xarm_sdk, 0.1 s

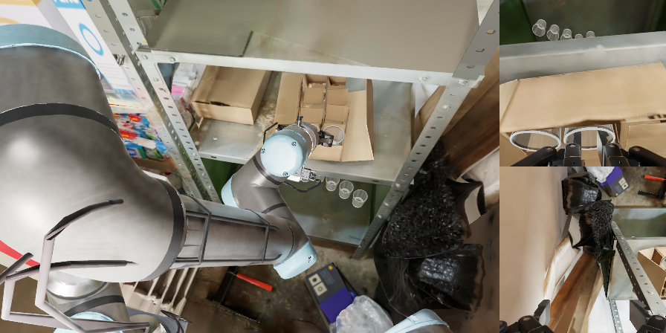R 369 -368 435, 48 -2 -88, 3 100 0, 87. L 570 28 78, 69 -8 -72, 12 99 0, 21. Camera 70 -7 782, 46 20 -86, 21 -97 -11
right.set_servo_cartesian([368.6, -368.1, 435.2, -179.7, 28.5, 178.6])
right.set_gripper_position(847)
left.set_servo_cartesian([569.7, 27.9, 77.8, -180.0, 44.0, 173.1])
left.set_gripper_position(202)

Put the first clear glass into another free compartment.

left.set_servo_cartesian([569.6, 28.0, 77.5, -179.9, 44.1, 173.2])
left.set_gripper_position(160)
